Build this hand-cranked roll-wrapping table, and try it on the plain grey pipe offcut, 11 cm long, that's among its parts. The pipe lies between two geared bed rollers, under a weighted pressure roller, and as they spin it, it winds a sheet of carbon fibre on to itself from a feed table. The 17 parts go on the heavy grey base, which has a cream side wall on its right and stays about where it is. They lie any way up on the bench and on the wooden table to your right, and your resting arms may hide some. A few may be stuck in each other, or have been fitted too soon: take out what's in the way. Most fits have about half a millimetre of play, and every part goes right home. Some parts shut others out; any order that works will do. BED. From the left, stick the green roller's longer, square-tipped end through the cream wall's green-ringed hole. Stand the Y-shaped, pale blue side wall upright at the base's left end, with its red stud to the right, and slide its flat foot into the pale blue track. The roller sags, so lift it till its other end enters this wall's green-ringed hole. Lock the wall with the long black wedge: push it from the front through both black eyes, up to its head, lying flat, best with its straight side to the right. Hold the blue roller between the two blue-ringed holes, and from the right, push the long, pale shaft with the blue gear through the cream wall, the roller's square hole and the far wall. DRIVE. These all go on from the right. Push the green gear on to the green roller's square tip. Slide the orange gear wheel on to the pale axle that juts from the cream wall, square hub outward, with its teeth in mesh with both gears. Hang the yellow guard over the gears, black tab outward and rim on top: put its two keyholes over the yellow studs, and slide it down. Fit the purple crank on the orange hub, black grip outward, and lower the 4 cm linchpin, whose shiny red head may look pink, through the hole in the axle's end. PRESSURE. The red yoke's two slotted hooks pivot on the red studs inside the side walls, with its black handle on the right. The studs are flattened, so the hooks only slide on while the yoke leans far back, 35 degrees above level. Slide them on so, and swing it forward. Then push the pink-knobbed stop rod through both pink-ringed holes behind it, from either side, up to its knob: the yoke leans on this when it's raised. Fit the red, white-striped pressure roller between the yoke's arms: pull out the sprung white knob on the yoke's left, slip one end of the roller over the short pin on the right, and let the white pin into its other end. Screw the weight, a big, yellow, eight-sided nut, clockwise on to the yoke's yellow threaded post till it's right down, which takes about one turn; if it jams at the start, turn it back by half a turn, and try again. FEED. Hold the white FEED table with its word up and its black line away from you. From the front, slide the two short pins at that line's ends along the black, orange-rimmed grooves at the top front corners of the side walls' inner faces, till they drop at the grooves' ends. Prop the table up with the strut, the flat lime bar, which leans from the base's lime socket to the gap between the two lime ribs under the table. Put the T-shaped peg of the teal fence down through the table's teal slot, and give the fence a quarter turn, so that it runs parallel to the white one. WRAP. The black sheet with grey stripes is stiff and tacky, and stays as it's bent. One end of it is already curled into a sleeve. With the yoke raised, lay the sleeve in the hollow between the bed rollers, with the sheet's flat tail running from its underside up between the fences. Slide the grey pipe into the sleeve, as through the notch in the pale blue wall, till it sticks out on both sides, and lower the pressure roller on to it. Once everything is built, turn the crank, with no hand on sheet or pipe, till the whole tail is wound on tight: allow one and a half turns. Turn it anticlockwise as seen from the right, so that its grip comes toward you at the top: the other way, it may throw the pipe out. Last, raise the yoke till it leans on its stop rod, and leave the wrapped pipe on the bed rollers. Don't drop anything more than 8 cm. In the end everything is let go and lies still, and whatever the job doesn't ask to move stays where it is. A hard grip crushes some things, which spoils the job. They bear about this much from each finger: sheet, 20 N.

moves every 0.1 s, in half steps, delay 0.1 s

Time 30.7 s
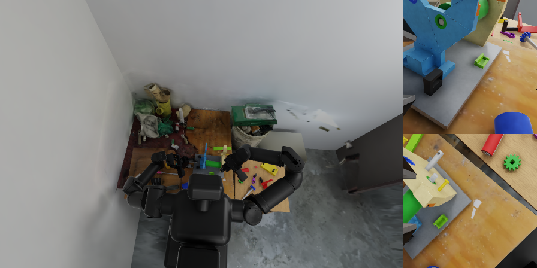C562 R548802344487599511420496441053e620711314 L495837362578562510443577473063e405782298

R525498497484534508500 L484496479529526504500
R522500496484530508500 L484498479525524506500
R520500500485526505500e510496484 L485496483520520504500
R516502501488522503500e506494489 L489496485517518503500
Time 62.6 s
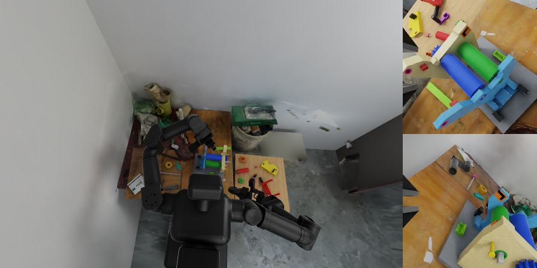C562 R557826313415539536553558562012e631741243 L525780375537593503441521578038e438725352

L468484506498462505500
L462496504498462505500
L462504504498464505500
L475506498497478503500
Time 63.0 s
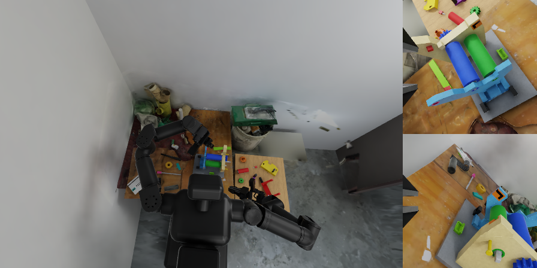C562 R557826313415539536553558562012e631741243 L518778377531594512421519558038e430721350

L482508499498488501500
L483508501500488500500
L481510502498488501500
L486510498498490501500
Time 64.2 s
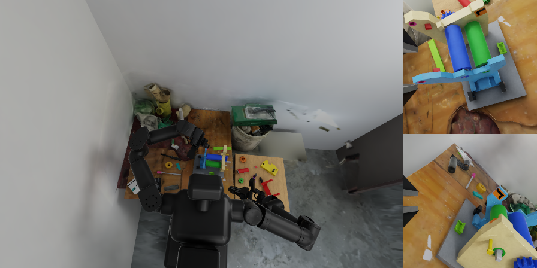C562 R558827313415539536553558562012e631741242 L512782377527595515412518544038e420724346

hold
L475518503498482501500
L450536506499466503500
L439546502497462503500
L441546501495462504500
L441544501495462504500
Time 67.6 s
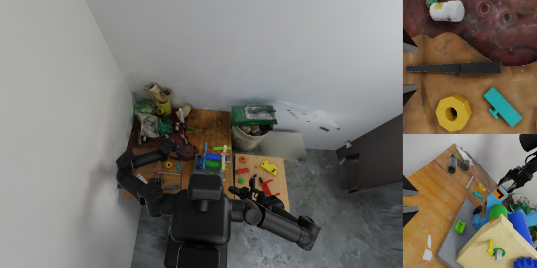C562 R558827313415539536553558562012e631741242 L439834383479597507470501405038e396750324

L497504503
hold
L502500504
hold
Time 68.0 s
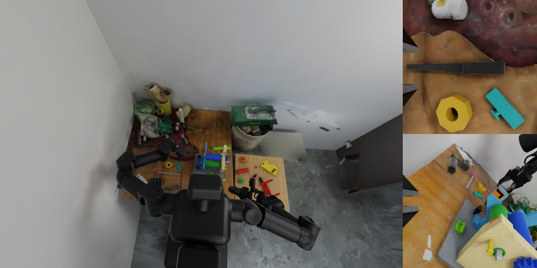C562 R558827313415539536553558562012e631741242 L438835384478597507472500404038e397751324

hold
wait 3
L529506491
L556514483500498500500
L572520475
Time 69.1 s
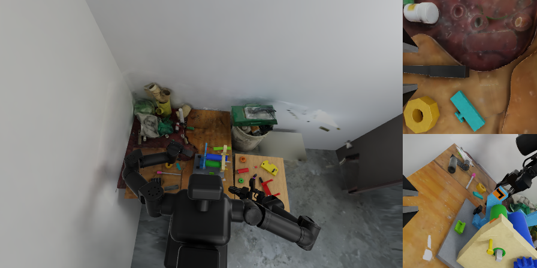C562 R558827313415539536553558562012e631741242 L455839380479597507473501404038e405756330

L546514481
L522524490
L506534495
L504536494
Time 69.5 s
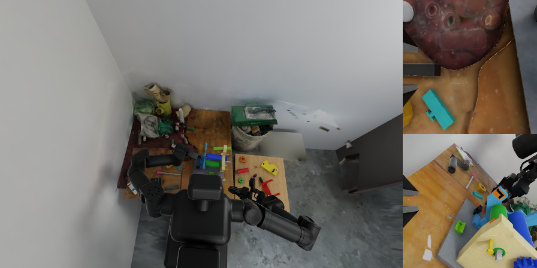C562 R558827313415539536553558562012e631741242 L461843377478597507474501404038e411760332

L504528494
L503516497
L500514500
L498514501
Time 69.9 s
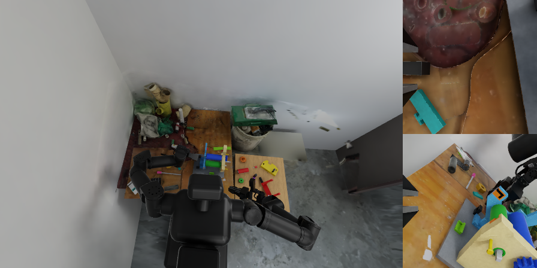C562 R558827313415539536553558562012e631741242 L462847377478597507473501404038e413763331

L497514499
L497512499
L497510499
L497510499
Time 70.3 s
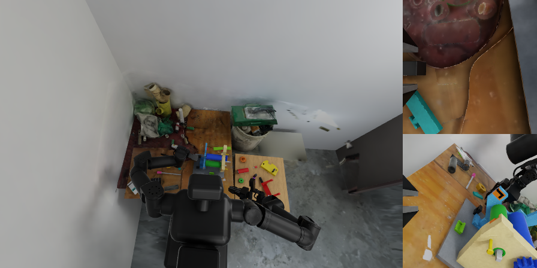C562 R558827313415539536553558562012e631741242 L461850377478597507474501404038e413764331

L498510501
L498508501500500500467
L500502500500500500467
L500500500500500500479
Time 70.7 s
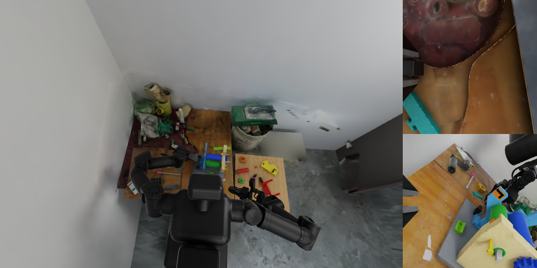C562 R558827313415539536553558562012e631741242 L461851377478597507474501404018e413764331

L500500500500500500488
L500500500500500500488
L500500500500500500488
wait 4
L504476494500504500490
L506450489500508500490
L512458470500522500490
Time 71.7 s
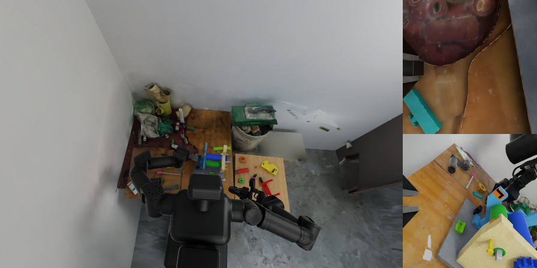C562 R558827313415539536553558562012e631741242 L462847376479597507471500404018e412763331

L520478449501534502490
L522492433499538503490
L522492434501538502490
L522492434501538502490
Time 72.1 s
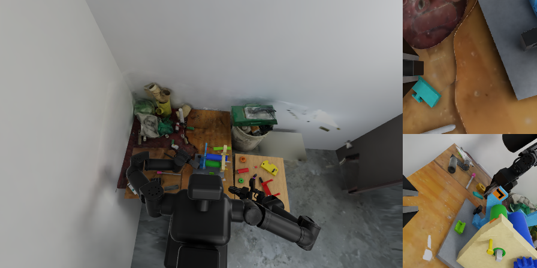C562 R558827313415539536553558562012e631741242 L467843365480597514448501415018e408759330

L524494434499538503490
L522494434499538503490
L521492435501538502490
L521492435501538502490
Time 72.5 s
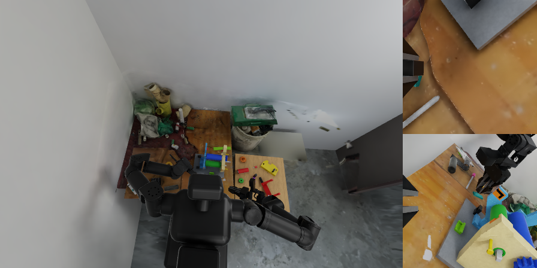C562 R558827313415539536553558562012e631741242 L472841352484597520426502432018e407758330

L522494434499538503490
L522494434499538503490
L524492434498538501490e498504496
L524492434498538501490e501506497
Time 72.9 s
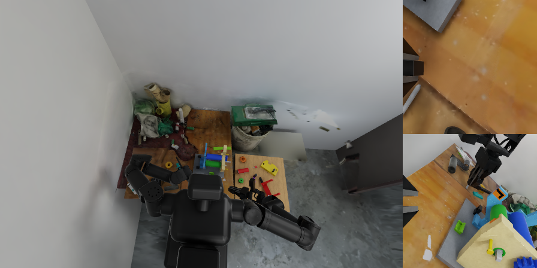C562 R558827313415539536553558562012e631741242 L478840340489596524410501455018e407758330

L524494434499538503490
L524494434501540502490
L525492435501540502490
L522492434499538503490
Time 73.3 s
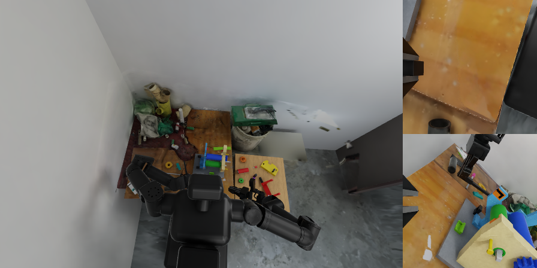C562 R558827313415539536553558562012e631741242 L483838327495596527402500482018e409759331

L525492435500538500490
L515496460500522500490
L515502466499518503490
L522506466501520502490
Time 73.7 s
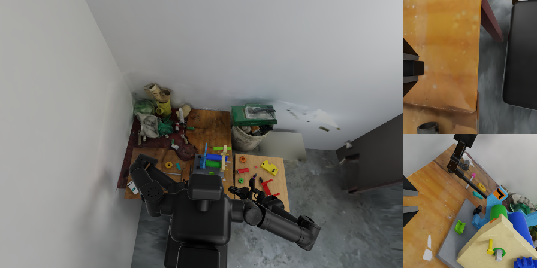C562 R558827313415539536553558562012e631741242 L487837318500596528400500501018e413760333

L521508464500520500490
L511506477499514503490
L511510490499506503490
L513516499
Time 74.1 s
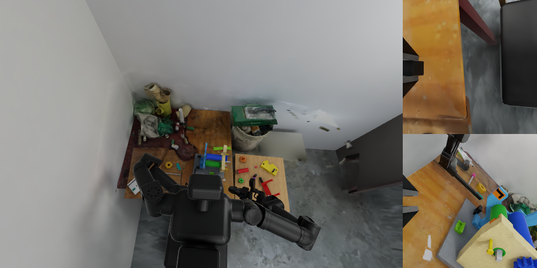C562 R558827313415539536553558562012e631741242 L491839313502596527401499512018e418763334

L513516500
L511512499
L509508500
L509508500
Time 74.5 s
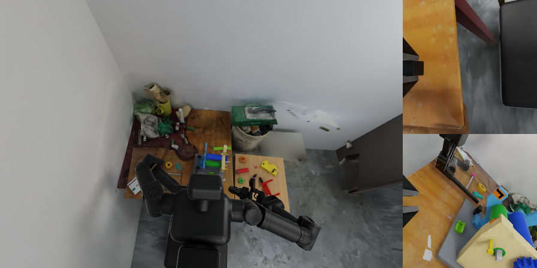C562 R558827313415539536553558562012e631741242 L493841313502596527401498512018e421764335

L509508500
L506508499e516498510
L506508499e516496510
L503506501
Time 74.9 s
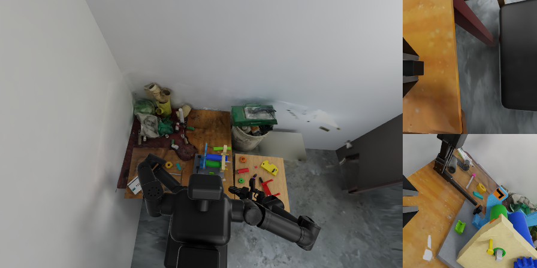C562 R558827313415539536553558562012e631741242 L495843313502596527401499511018e423765335

hold
hold
hold
L500504500
L502506499496500500490
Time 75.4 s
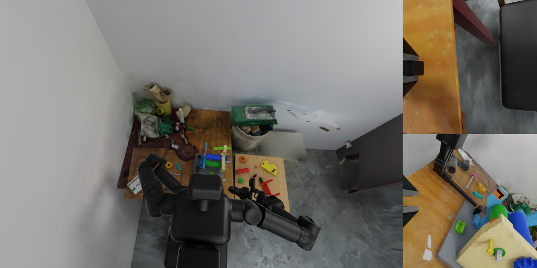C562 R558827313415539536553558562012e631741242 L495843313502596527401499511018e424765336

L503504505
L502498519
L500498515
L500498513
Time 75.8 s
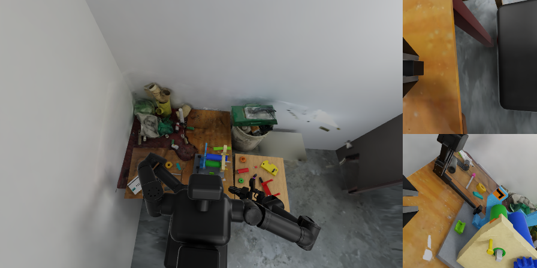C562 R558827313415539536553558562012e631741242 L496844314502597525401499512018e424764337

L501500513
L502500514
L501500513
L500498513
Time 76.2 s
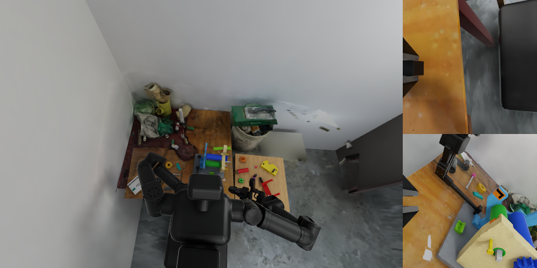C562 R558827313415539536553558562012e631741242 L496844316502597525401499512018e423763337

L500498515
L502498514
L501498513
L500498504
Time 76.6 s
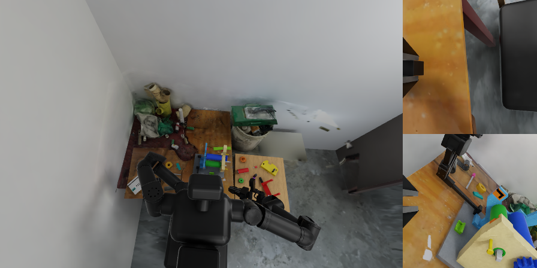C562 R558827313415539536553558562012e631741242 L496844317502597525401499512018e423762337

L500498504
L500498504
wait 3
L502500508
L502500514
L503500521
L502500523
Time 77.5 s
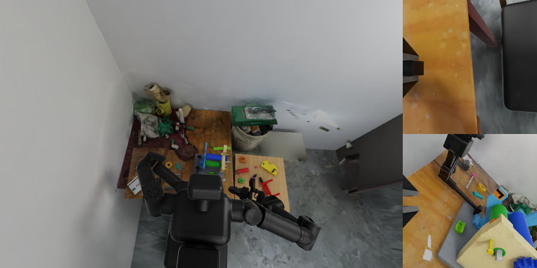C562 R558827313415539536553558562012e631741242 L497844320502597525401499512018e423761338

L501500530
L502500539
L503500540
L503500540
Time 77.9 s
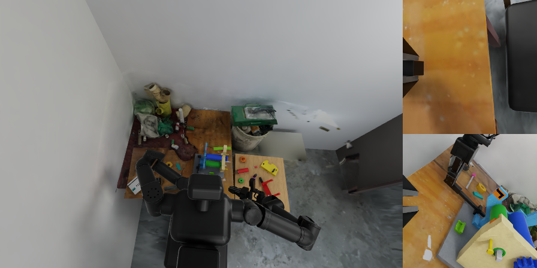C562 R558827313415539536553558562012e631741242 L497844327502597525401499512018e422758339

L503500540
L504500542
L503502525
L501502522
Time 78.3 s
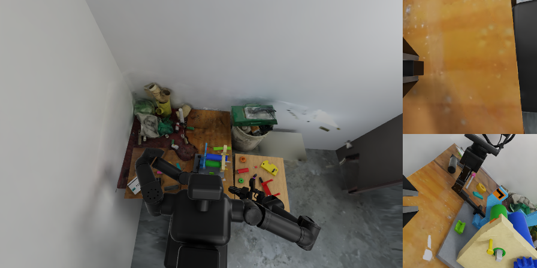C562 R558827313415539536553558562012e631741242 L498844334502597525401499511018e422755341

L501500522
L502500523
L500500515
L501500513
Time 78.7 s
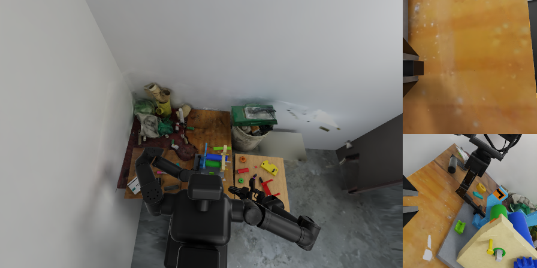C562 R558827313415539536553558562012e631741242 L499844338502597525401499512018e422754342

L501502513
L502502514
L502500508
L501500506
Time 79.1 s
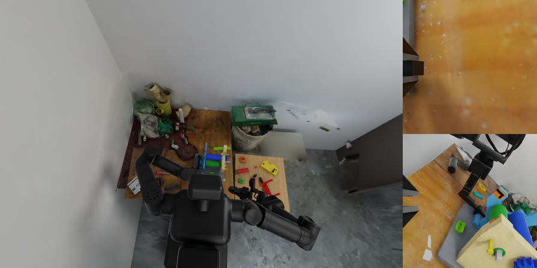C562 R558827313415539536553558562012e631741242 L499844340502597525401499511018e422753342

L502500510
L503500512
L503500512
L503500507
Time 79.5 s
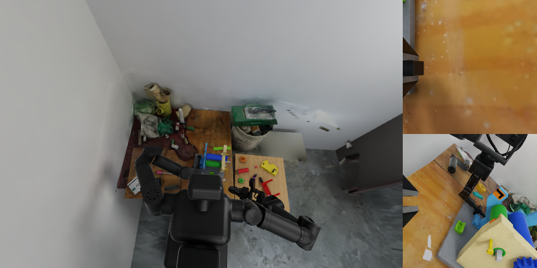C562 R558827313415539536553558562012e631741242 L499844341502597525401499511018e423752342

hold
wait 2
L502500508
L501500513
L502500514
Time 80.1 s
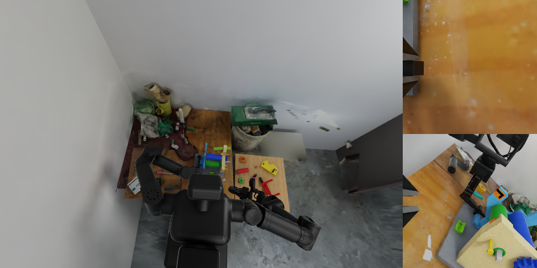C562 R558827313415539536553558562012e631741242 L499844342502597525401499511018e423752342

L501500513
L501500511
L501500511
L501500511
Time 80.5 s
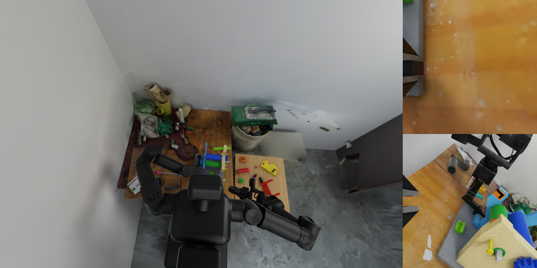C562 R558827313415539536553558562012e631741242 L500844345502597525401499511018e423751343

L501500511
L502500508
L501500506
L501500506
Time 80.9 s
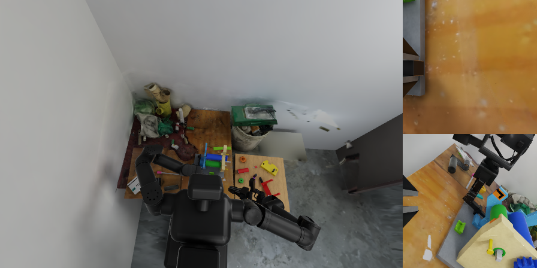C562 R558827313415539536553558562012e631741242 L500844345502597525401499512018e423751343

L501500506
L501500506
L501500506
L501500506
L501500506
L501500506
L501500506
L501500506
L501500506
L501500506
R512508516496514495540 L500500504502500499514
R524514533490528489540 L500500500500500500512
R528514538488532488540 L498500496498500501510
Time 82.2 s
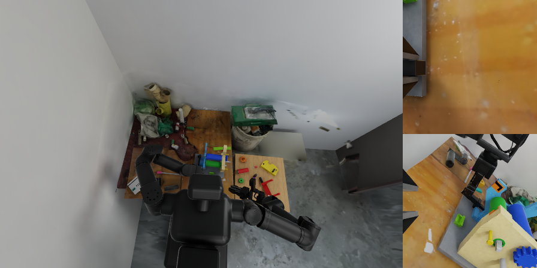C562 R560829317421544543562558553043e631741241 L500843346502597526401499512027e423751343

R528512538486532489521 L496502491
R528514536485532487510 L497502493
R527514534485532487500 L497502493
R528514531483530488500e491510486 L497504493
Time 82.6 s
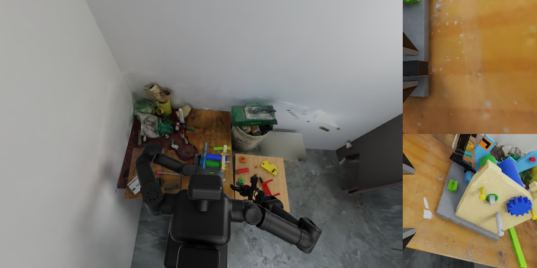C562 R567833324439557555578556529064e630741239 L500843346502597525401499512029e423751343

R528512531483530488500e493514490 L497504493
R529510533483528488500 L496474486
R526512528482526489500 L495444480
R516506519490514493500 L501452488
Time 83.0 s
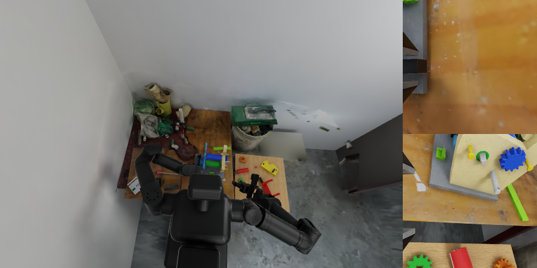C562 R574837329458570557587550503064e629743239 L499838344501597524401498512029e421749343

R512508516488512492500 L489466501494488492500
R523518516476520487500 L474466506487474486500
R523516520474520486500 L468466513485470483500
R520516519474516486500 L471472513483470482500
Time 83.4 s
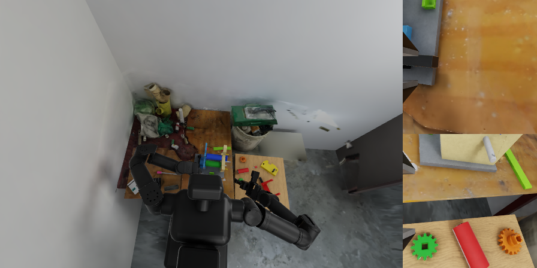C562 R578840331471582550589542483064e631745244 L495832344507598517400507497029e412746339

R522516519473516484500 L467476515483468482500
R524518518473516484500e498534538 L468476517484468481500
R521518517473512484500e491546537 L468478513483470482500
R520518519471512485500 L468478513483470483500
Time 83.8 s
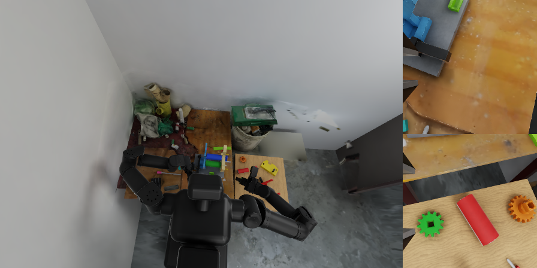C562 R584846332489595529590522463064e630753254 L488827347519598506407519470029e399742329

R520518519471506485500 L467478515483470483500
R518520520472500482500 L467478515483470482500
R519520518471498480500 L466478518485468483500
R517520517470498483500 L466478516483468483500
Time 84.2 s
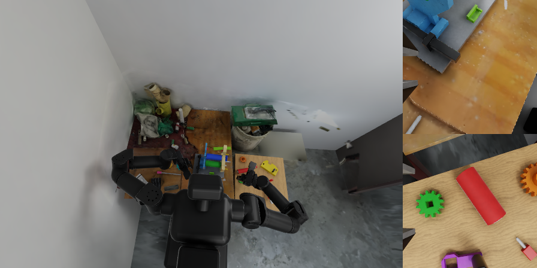C562 R588850333501600508592502460064e627762261 L482822350529596500417525450029e391740322

R509510515485498492500 L466480516483470483500
R500502515 L465480519483468483500
R502500504 L466480516483468483500
L465480519483468483500
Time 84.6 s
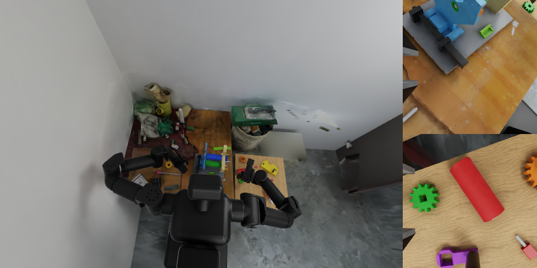C562 R589852335505600501592496461064e624767267 L476818352542591495434527430029e385737313

L464480517483468483500
L464480517483470483500
Re508488507 L466480516483470483500
Re509488509 L465480519483468483500
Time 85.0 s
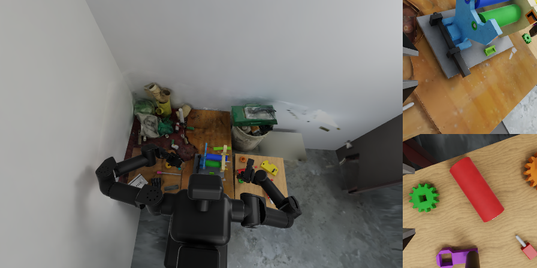C562 R589852335504600501592497461064e625766267 L469813355555583495455524414029e381735305

L464480517483468483500
L464480517483468483500
L466482516483470483500
L466482516483470483500
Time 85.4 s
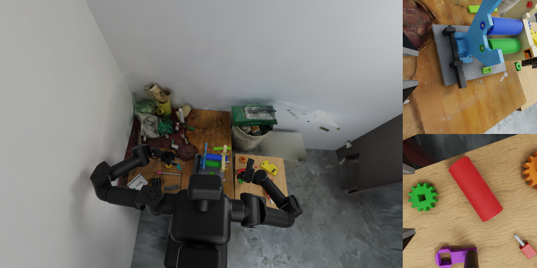C562 R590852335505600502592496461064e625765268 L463809359566575498479516404029e378733298

L467482515484472485500
L470486512487476486500
L476488509490480489500
Re506490508 L485496505494488496500
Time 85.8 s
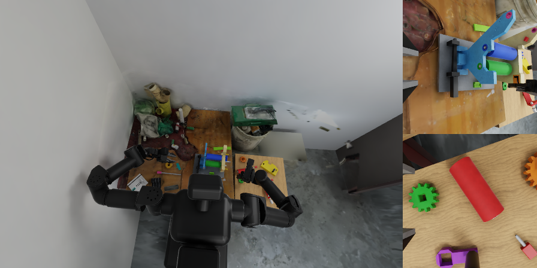C562 R590852335505600501592496461064e625765268 L457805361573568504498508400029e377731293

Re506490508 L490498502494492496500
L491494504495490494500
L486496504496490495500
L487498501494492496500
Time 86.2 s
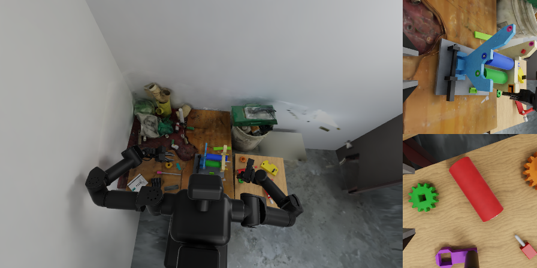C562 R590852335505600502592496461064e626764269 L456804362575565506504505400029e376731291

L490498502494492496500
L489498501494492496500
L489498501496492495500
L492500502497494497500
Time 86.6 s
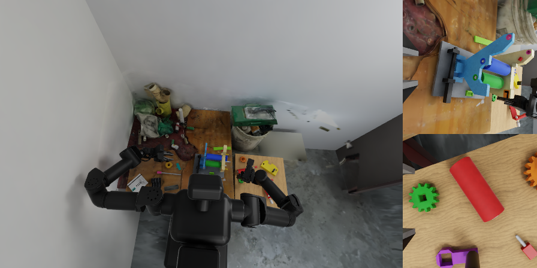C562 R590852335505600501592496461064e626764269 L454802363577563508510501400029e376730290

L497502499
hold
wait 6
R497518503499500503500
R496534506498502505500
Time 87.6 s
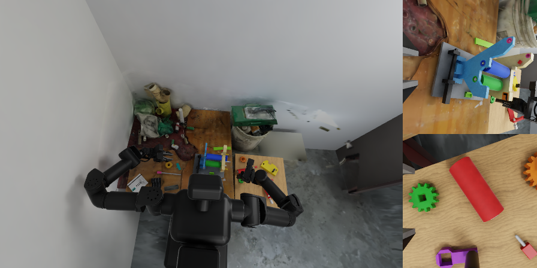C562 R589853335504600502592497461064e626765269 L453803363577563509511500401029e376730289

R496538506496502506500
R498530505498502505500
R500518504
R500516500
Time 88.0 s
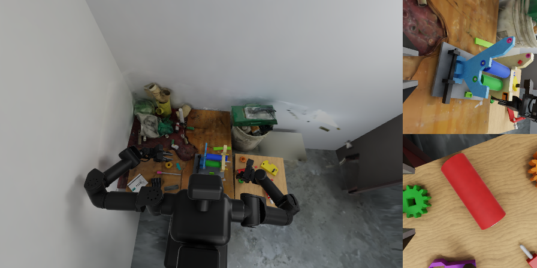C562 R589859336500600500591500460064e624768271 L453803363577563509511500401029e376730289

R497516499
R497516499
R497514499
R500514500
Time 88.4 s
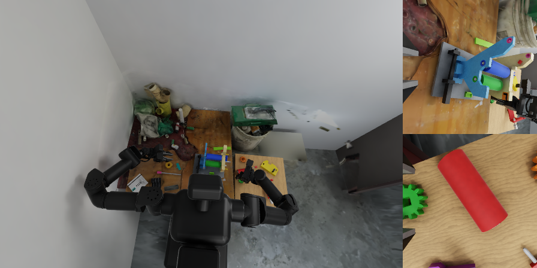C562 R589862336500600500591500460064e623769271 L453803363577563509511500401029e376730289

R500514500
R500512500
R497506499500500500464
R497502499500500500463
